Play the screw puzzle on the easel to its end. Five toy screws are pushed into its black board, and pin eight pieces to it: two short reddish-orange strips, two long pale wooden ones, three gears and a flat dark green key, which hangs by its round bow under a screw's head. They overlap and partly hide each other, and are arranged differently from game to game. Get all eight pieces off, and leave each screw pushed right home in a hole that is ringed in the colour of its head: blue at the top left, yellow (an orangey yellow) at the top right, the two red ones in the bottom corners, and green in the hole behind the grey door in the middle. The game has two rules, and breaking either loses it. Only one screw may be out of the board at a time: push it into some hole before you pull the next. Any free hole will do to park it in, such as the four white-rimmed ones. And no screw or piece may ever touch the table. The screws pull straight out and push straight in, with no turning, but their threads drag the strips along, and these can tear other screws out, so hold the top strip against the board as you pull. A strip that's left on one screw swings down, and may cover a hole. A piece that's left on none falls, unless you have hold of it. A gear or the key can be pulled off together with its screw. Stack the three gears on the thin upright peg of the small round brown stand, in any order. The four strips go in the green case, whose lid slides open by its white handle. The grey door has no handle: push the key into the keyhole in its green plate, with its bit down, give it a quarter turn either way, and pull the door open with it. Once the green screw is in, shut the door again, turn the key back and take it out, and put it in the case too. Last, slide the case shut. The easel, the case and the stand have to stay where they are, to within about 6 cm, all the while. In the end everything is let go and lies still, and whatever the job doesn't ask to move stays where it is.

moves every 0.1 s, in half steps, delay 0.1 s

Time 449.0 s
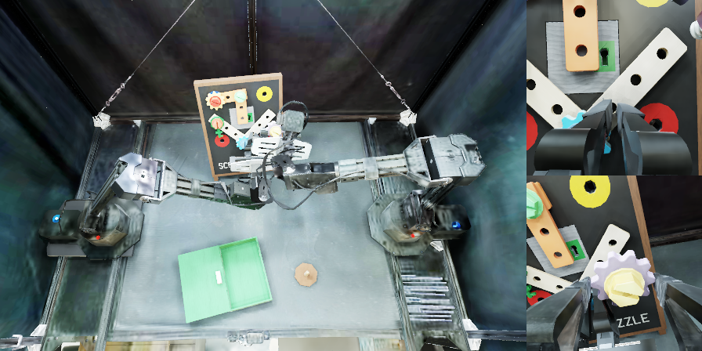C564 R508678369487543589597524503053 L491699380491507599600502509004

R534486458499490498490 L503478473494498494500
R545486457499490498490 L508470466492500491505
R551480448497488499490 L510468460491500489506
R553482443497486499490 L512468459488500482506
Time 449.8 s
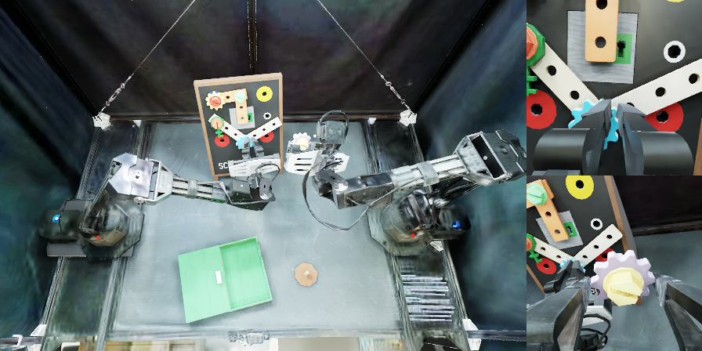C564 R524668352474544586595527515053 L488698375484521596598496517003

R514504472500492496490 L507458468471494461505
R505510481 L507458468469494460500
R500514491 L506458469469494460500
R497514495 L505460472469492460500
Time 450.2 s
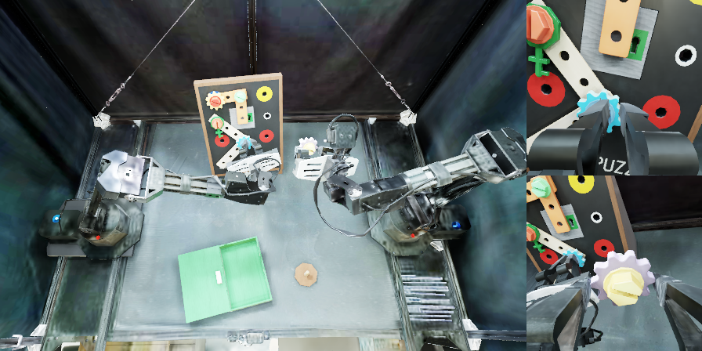C564 R527666348471545584594527518053 L488697372483541590595483526007

R495514496 L504460475469490460500
R494514497 L504460475469490460500
R495512498 L506460474469492460506
R494514497 L506458474469492460506
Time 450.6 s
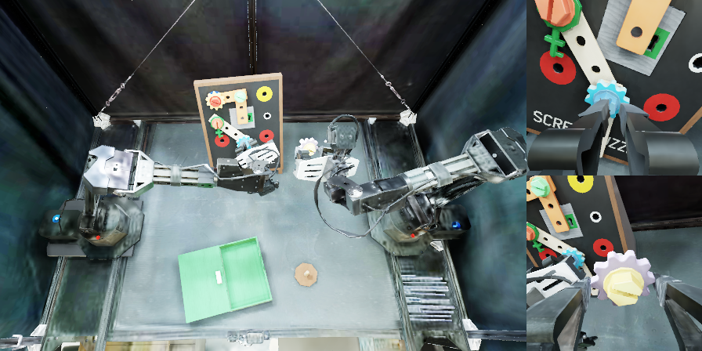C564 R527666348471545584594527518053 L486696369485560578588473538008

R494514497 L506458474469490460505
R494514497 L506458474469490460500
R494514497 L505462472470490462500
R495512498 L502466471470490462500
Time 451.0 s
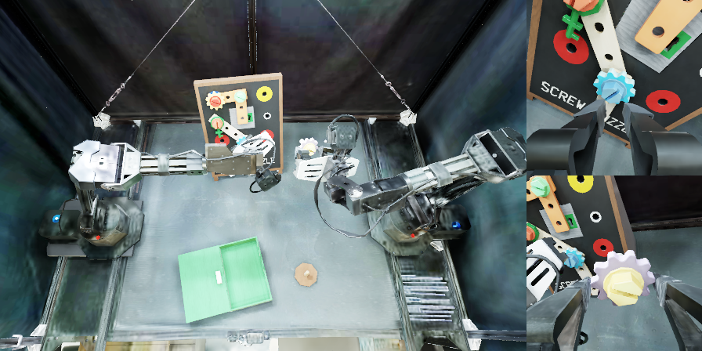C564 R527666348471545584594527518053 L485694366491577563579467552014

R483518486 L503464473470490462500
R472526474503496496490 L502466471470492462500
R458534454501494497490 L502468471469492465507
R446538441501490497490 L502468471470492466507
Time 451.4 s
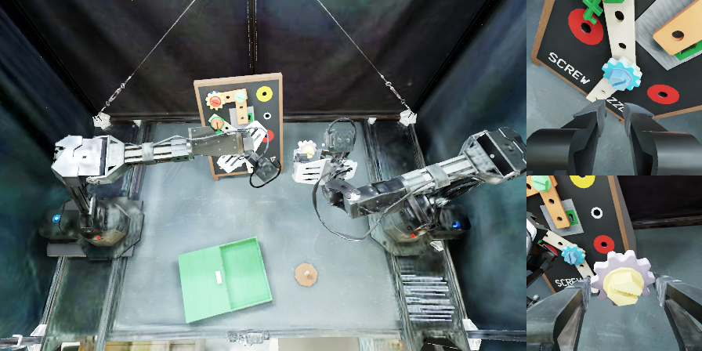C564 R526668345470545584595526519053 L484691363502588547567464565015

R454530450499492498490 L503472477479494475500
R453532448499492498490 L505476476483494478500
R450534443500492500490 L508478473481496479500
R444540433500490500490 L508478473478496478500
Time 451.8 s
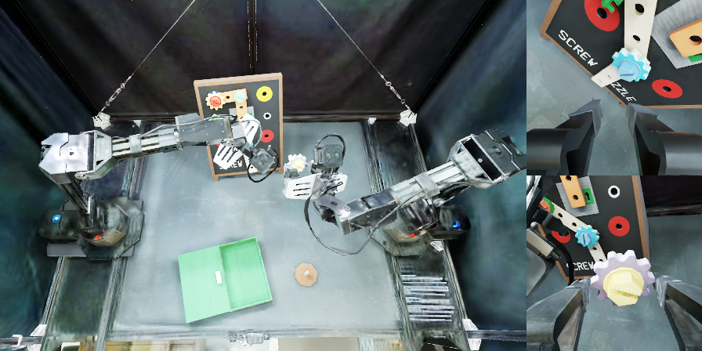C564 R519672337466546582594527523053 L484690361510593534558466574020

R458530450500492500490 L505478481486496483500
R457530453500494500490 L506478478484496484505
R452534447500494500490 L508478473481496483505
R446538436500490500490 L508476473478494480500
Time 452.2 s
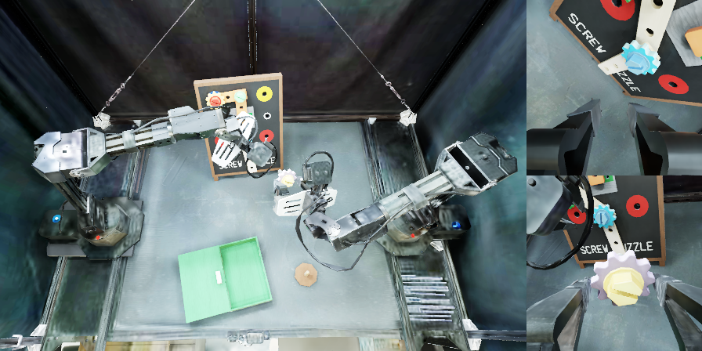C564 R512676328462546580592527528053 L483689358517596522551472581024

R445536435500490500490 L508476470472492479500
R446534436501490502490 L508476466467490475500
R459528452501492502490 L507476464464488477500
R470520466 L509474463462486478500
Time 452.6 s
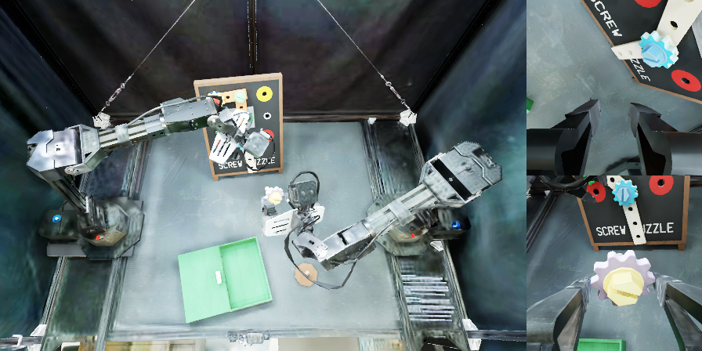C564 R505680319458546578590528532053 L483688356524597508543482588024

R481514483 L508478461460486479506
R487512489 L508478461460486479506
R491510491 L506476462461486480506
R492508493 L508474461461486483500
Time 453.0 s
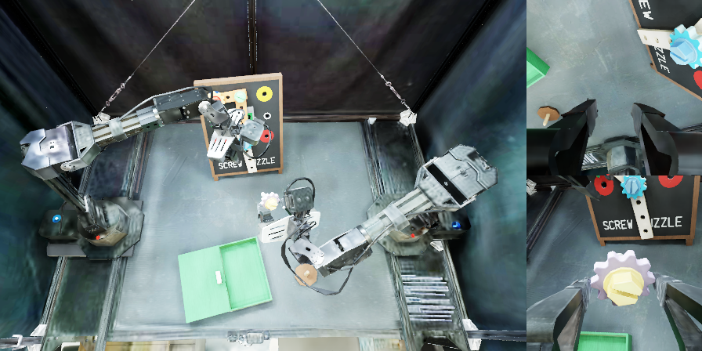C564 R503681317456546578590528534053 L483687351534593486530503595031

R493508495 L508476461460486486500
R493512495 L508478461460486486500
R492510493 L506478462459486488505
R492508493 L505476463459484488505
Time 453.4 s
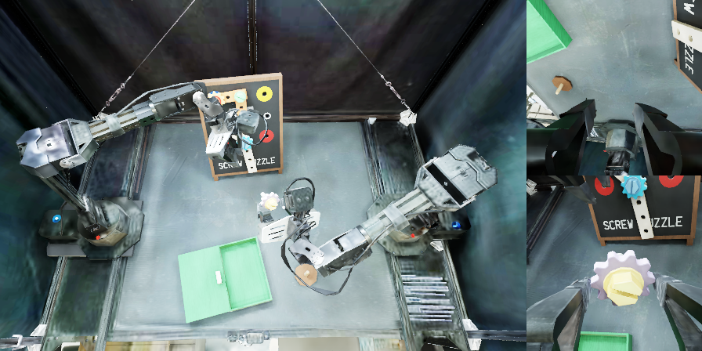C564 R503681317456546577590529534053 L483686347542585468520526595034

R492508493 L506476465460484490505
R493510495 L506476462460486490500
R493512495 L510482465458486491500
R493512495 L512490468458484494500
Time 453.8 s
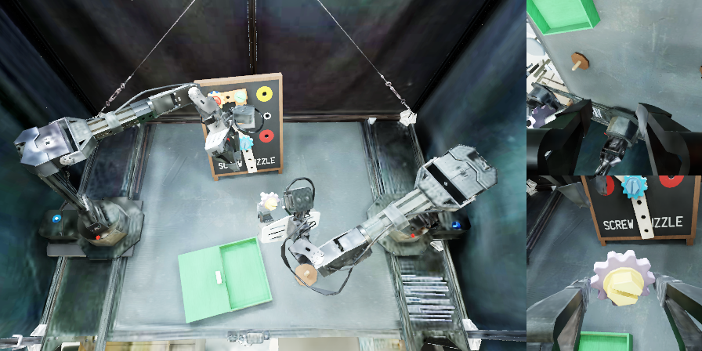C564 R503681316456546577590529534053 L483685344548574453510549587038

R493512495 L513492470458484494500
R493510495 L513496470459484496500
R493510495 L516496471459482496506
R494508494 L518498471459482496506
